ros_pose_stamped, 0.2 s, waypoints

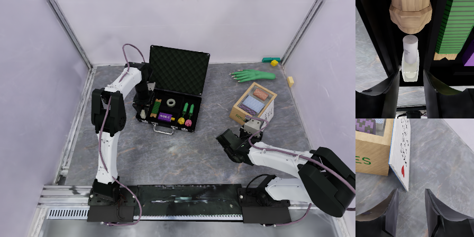R 241 -301 83, 70 -67 -26, -62 -74 26, 36. L 390 213 42, -8 2 -100, -24 -97 -1, 31. Camera -112 15 859, 49 3 -87, 1 -100 -3
right_pose: {position: {x: 0.2408, y: -0.3008, z: 0.0830}, orientation: {x: 0.770, y: -0.192, z: 0.528, w: 0.303}}
right_gripper: {position: 0.0356}
left_pose: {position: {x: 0.3902, y: 0.2129, z: 0.0419}, orientation: {x: -0.992, y: 0.119, z: 0.040, w: 0.008}}
left_gripper: {position: 0.0312}

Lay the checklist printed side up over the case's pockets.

right_pose: {position: {x: 0.2640, y: -0.3035, z: 0.0804}, orientation: {x: 0.779, y: -0.174, z: 0.539, w: 0.268}}
right_gripper: {position: 0.0360}
left_pose: {position: {x: 0.3911, y: 0.2129, z: 0.0546}, orientation: {x: -0.992, y: 0.120, z: 0.040, w: 0.008}}
left_gripper: {position: 0.0357}
